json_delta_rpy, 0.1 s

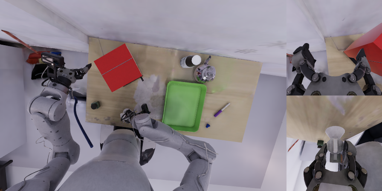R 140 7 92, -14 45 -88, -91 -41 -7, 47. L 459 241 303, 80 -13 -59, -15 -99 1, 121. Camera 435 -65 912, -18 -3 -98, 11 -99 1

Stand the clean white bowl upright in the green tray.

{"right": {"position": {"x": 9.4, "y": -6.6, "z": -0.9}, "rotation": {"roll": -1.3, "pitch": -4.4, "yaw": 3.4}, "grip": 0.02}}
